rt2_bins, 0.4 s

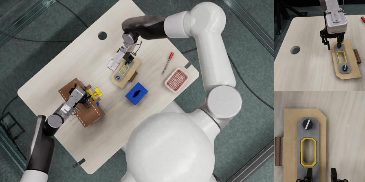R 408 -135 62, -7 36 -93, 98 21 0, 32. L 408 100 191, 21 -69 -70, -98 -16 -14, 0. Camera 182 -22 1421, 5 -4 -100, -67 -74 0

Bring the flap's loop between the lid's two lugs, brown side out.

0 127 131 126 124 126 128 139 129 128 130 127 128 128 255
